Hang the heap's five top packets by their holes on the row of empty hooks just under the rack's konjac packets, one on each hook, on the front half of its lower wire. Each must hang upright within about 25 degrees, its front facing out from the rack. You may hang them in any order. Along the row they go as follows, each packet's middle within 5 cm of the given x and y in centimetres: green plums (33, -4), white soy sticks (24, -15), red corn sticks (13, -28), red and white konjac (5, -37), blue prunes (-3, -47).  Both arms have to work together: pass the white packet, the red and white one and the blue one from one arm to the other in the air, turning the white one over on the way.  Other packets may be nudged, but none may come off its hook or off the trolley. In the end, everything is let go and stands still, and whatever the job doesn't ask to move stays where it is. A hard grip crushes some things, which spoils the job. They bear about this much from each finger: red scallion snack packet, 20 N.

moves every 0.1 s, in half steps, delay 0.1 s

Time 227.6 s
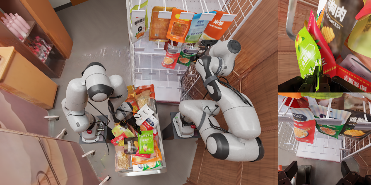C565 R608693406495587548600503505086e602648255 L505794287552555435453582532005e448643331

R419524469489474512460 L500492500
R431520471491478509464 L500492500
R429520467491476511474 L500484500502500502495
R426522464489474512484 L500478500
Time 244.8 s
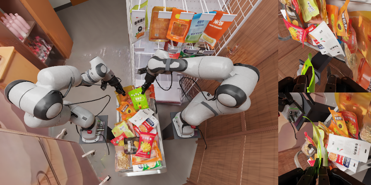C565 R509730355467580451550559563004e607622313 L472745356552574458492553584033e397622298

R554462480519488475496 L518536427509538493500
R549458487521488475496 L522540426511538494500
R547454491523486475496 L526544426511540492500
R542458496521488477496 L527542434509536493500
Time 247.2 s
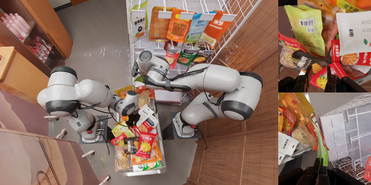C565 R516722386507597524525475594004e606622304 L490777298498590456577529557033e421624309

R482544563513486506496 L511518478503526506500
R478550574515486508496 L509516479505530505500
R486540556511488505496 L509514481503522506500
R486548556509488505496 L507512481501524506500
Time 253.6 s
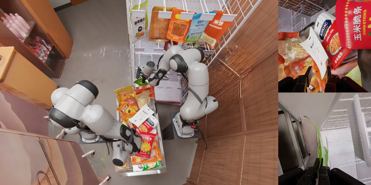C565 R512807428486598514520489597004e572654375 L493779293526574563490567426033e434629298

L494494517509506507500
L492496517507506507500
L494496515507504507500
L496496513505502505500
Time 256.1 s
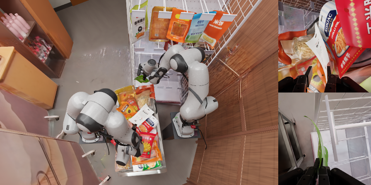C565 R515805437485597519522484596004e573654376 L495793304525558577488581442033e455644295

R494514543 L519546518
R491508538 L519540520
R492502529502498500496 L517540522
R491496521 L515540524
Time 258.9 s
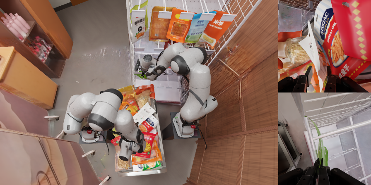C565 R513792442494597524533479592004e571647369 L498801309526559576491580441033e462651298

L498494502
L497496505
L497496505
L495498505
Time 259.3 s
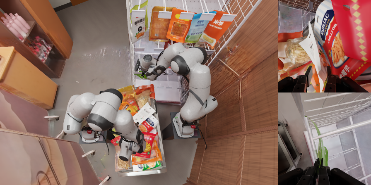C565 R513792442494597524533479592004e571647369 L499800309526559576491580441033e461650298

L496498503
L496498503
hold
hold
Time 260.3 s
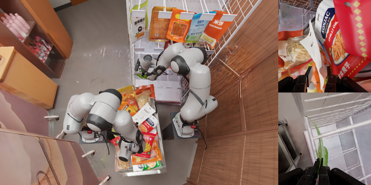C565 R513792442494597524533479592004e571647369 L497799307525559577491580441033e459648297

L482386428475506508500
L482366428467508509500
L488394459473508508500
L494428489484508504500
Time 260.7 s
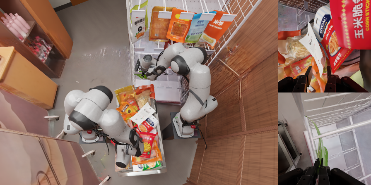C565 R513792442494597524533479592004e571647369 L494786295523568570489573433033e447638297

L497466506492506503500
L493496505495504505500
L494510499495502507500
L497512494495502507500
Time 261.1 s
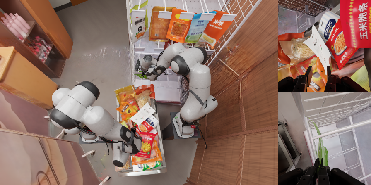C565 R513792442494597524533479592004e571647369 L493778295525570567488571431033e435630297

L503510494495502505500
L505506493
L503504495
L503502495
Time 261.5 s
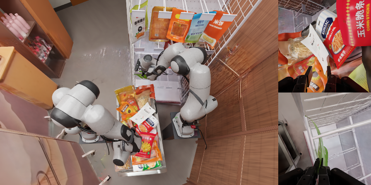C565 R514792442494597524533479592004e571647369 L493779295524572565486569429033e435630298

L503502495
L503502495
L504502497
hold
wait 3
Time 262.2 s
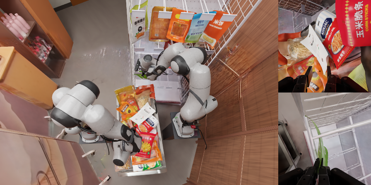C565 R514792442494597524533479592004e571647369 L493779295524572565486569429033e435630298

hold
hold
hold
hold
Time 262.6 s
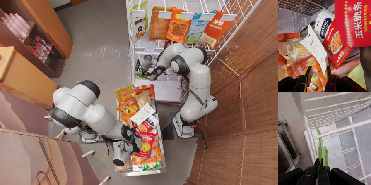C565 R514792442494597524533479592004e571647369 L493780294524572565486569429033e436630298

hold
L501498504
L507518521509500495500
L515540538517500490500
L521560550522500485500
L519578550522500485500
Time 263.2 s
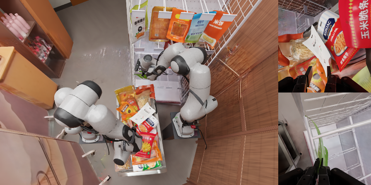C565 R513792442494597524533479592004e571647369 L495782299527567569487574434033e441633298

L515582536516500488500
L516580526513498490500
L514570514507498491500
L515560508505500491500
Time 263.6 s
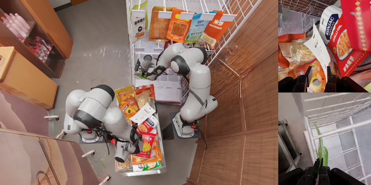C565 R513792442494597524533479592004e571647369 L496793306529561574490579439033e454642299

L516546510503500494500
L516536514501500494500
L514520510501500494500
L514512514501500494500
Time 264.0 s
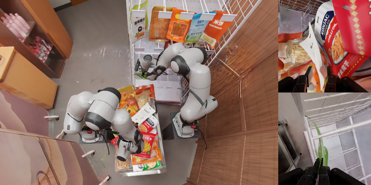C565 R513792442494597524533479592004e571647369 L498799308529560575490579440033e459648299

L512508514501502494500
L512506514499502494500
L507506509499502494500
L507506509499500494500
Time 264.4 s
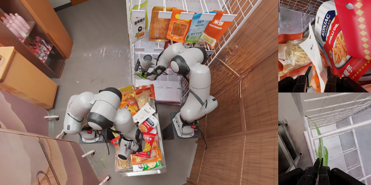C565 R513792442494597524533479592004e571647369 L499800311529559575490580441033e461650299

L507508509
L508510513
L508510513
L505510509
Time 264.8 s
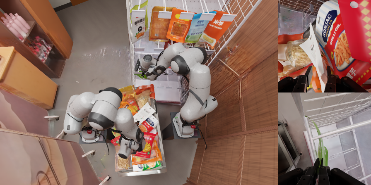C565 R513792442494597524533479592004e571647369 L500801312530559575491580441033e461650300

L503506506
L503504504
hold
hold
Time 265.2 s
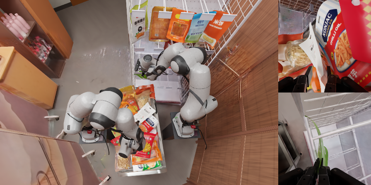C565 R513792442494597524533479592004e571647369 L500802313530558576491581441033e462651300

hold
hold
hold
hold
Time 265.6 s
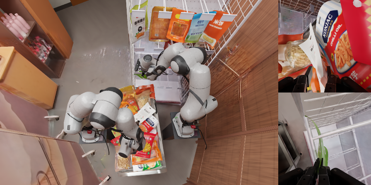C565 R513792442494597524533479592004e571647369 L501802313531558575492580441033e462651300

hold
hold
L496500499
R501502504500498500496 L495500497498500500468
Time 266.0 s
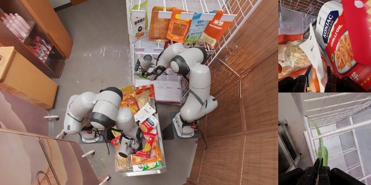C565 R513792442494597524533479592004e571647369 L501802313531558575493580441033e462651300

R501502510500496498496 L495500497498500500468
R502504514 L498498498498500500471
R500506518500494498496 L500496500500500500480
R503508520502490500496 L502496500500502500488
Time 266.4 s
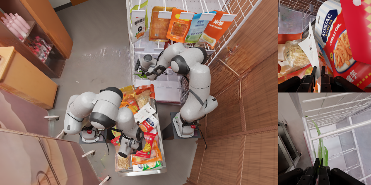C565 R513793443494597524533479592004e572648369 L500803313530559575493580440011e462651301

R503510522506486499496 L502496498500502500489
R503510524506486499496 L502496498500502500489
R502512528508486501496 L502496498500502500489
R504510528508484501496 L502496498
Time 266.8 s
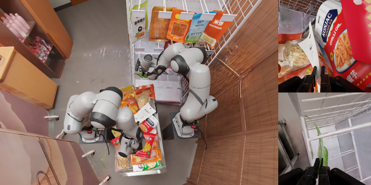C565 R513793445493596526529477593004e572649371 L500803313530559575493580440011e462651301

R504508526508484501496 L502496498
R503508524510484501496 L502496498
R503508524510484501496 L502496498
R503506522510484499496 L502496498
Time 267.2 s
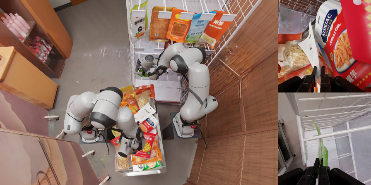C565 R514794448490595528524474594004e572650372 L500803313531559575492580440011e462651301

R501506522510484499496 L502496500
R501506524510484499496 L502496500
R501504522510484499496
R501506524510484499496
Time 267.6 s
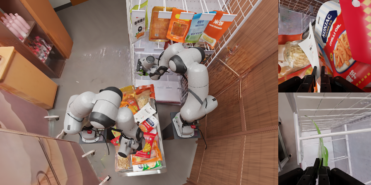C565 R514795450488594531518471594004e571652373 L501802313531559574492580440011e462651301

R501504524512482500496
R499504522510484501496
R499502522512484500496
R499502524512482500496
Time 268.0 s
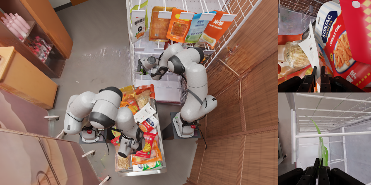C565 R515796452485593534512467594004e569653374 L501802312531559574492579440011e462651301

R499500520510484501496
R499500522510484501496
R499500524512482500496
R499498522510484501496
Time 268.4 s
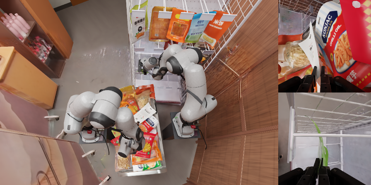C565 R514797454482591537507464593004e568655374 L501802313531559574492580440011e462650301

R499500522510484501496
R497498525510484501496
R499498524510484501496
R500498526512484500496
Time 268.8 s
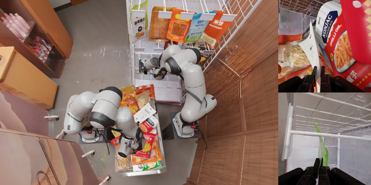C565 R515797457478590539502461592004e566657375 L501802313531559574492580440011e462650301

R498498527512484500496
R497498525512484500496
R497498519508488499496
R498496514506490499496
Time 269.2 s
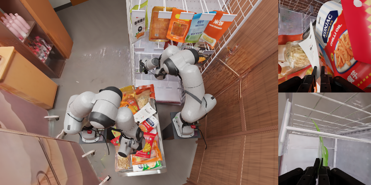C565 R515797459476588541498458591004e564659375 L501802313531559574492580440011e462650301

R498494512506494499496
R500494512506494499496
R501494510504494499496
R499496508
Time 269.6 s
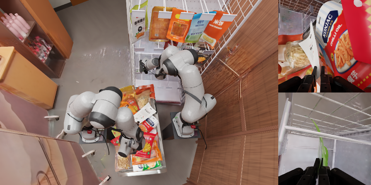C565 R514797459475588541496456590004e564659375 L501802313531559574492580440011e462650301

R499496506
R501498504
hold
hold
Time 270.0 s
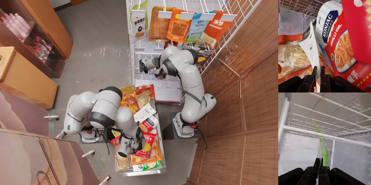C565 R514797460474587542494455589004e564660375 L501802313531559574492580440011e462650301

hold
hold
hold
hold
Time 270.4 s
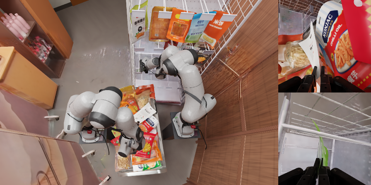C565 R515797461474587542494455589004e564660376 L501802313531559574492580440010e462650301

R497500496
R495500497
R497500496500500500514 L500496498
R498500498500500500515 L500492498502498498490
R498500498500502500514 L500482498501496496490
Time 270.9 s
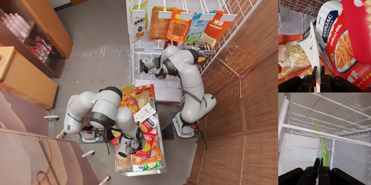C565 R515797461474587542494455589013e564660376 L501802313531559574492580440010e462650301

L500474498503496494490
R503486492 L500460498505496491490
R508472485 L500450498507496489490
R513458478 L498434500508496487490
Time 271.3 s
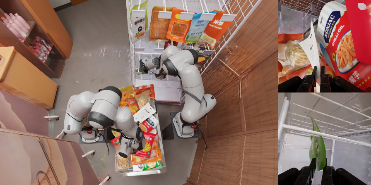C565 R514797461474587542494455589018e564659375 L501800313530559575495580440010e460648300

R516444470 L498422502510496486490
R521440451 L497408506512496484490
R523440434 L497400506512496484491
R522454414 L495388505516500482491
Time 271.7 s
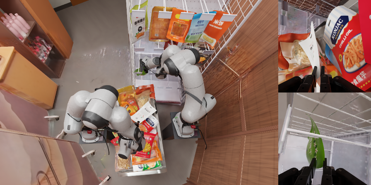C565 R514792459473586542494455589018e564656373 L501793312530557576500580440010e456644300

R521466402 L490380503519504479491
R518476413 L490396503520506481491
R516482409498506498500 L479404509524504472491
R517482407498506498500 L470410516528502466491
